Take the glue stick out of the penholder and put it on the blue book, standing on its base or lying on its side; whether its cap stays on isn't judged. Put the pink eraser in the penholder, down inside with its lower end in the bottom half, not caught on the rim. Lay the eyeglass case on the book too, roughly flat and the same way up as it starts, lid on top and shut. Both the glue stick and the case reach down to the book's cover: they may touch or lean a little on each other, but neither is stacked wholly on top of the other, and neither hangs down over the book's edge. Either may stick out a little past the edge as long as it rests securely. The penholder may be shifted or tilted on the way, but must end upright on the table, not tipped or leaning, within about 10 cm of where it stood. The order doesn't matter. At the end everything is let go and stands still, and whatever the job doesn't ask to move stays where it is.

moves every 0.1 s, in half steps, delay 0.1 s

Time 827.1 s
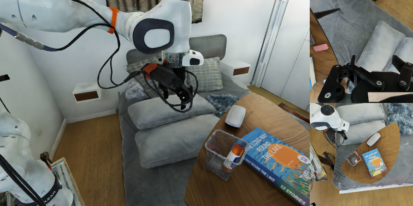C534 R520588371506600508433498575083e404509325

R690514492517474482500
R692514492517476482500
R692516492517476482500
R694516493515476484500
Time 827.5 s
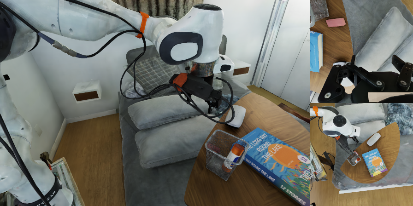C534 R545591368513598518425498567083e419514331

R692518492513478484500
R691518496512480486500
R661518504509484491500
R635518508507488495500
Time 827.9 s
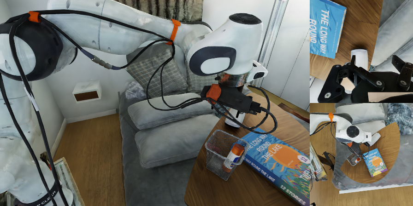C534 R572595365519595526420500559083e438525334

R589510512504490499500
R554500515504492499500
R528490515504494501500
R515484510504494501500
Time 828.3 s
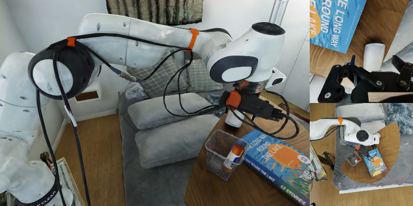C534 R582598366520594526418501558083e449534335

R509484508
R507486505
R506492503
R506498503
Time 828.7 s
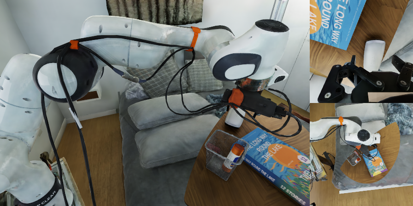C534 R583596366519594528418500557083e450536335

R504500503
hold
hold
hold
